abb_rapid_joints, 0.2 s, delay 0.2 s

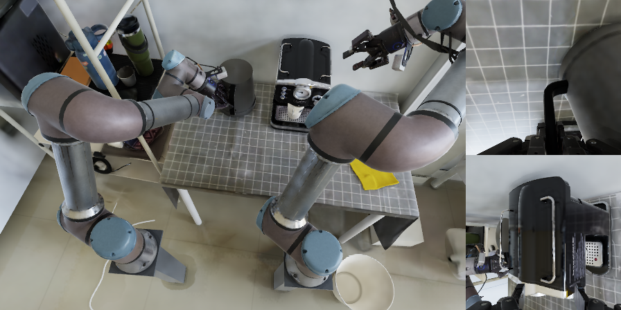R joints 51 -70 64 -58 -54 -220, 595 -410 367, 8 68 -73, -8 -72 -69, 60. L joints 65 -64 104 -151 -124 64, 591 5 130, 3 -65 -76, 99 -6 9, 16. Camera -160 -89 1030, 49 6 -87, 7 -100 -3
T_ROB_R: MoveAbsJ [51.3,-69.9,64.3,-58.4,-54.1,-219.7], vmax, fine, tool0;
T_ROB_R: g_MoveTo 59.9;
T_ROB_L: MoveAbsJ [64.6,-64.0,103.6,-151.4,-124.3,63.7], vmax, fine, tool0;
T_ROB_L: g_MoveTo 15.5;

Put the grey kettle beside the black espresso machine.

T_ROB_R: g_MoveTo 60.1;
T_ROB_L: MoveAbsJ [65.0,-64.2,103.4,-150.2,-124.4,64.1], vmax, fine, tool0;
T_ROB_L: g_MoveTo 37.1;
